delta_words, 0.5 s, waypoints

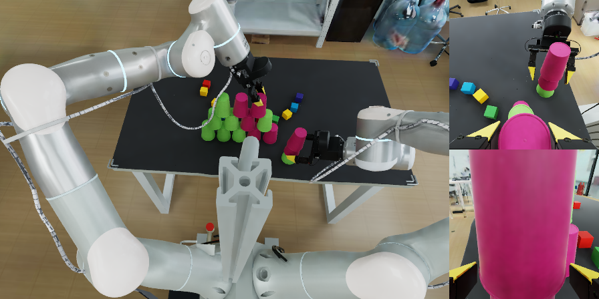R 256 880 523, -89 35 29, 31 -1 95, 84. L 122 713 626, 52 84 -17, -23 -5 -97, 45. Camera 962, 0 86 51, 100 0 0

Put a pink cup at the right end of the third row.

R right 0 tipaway 0 close 14 L left 1 down 2 tipaway 0 open 18
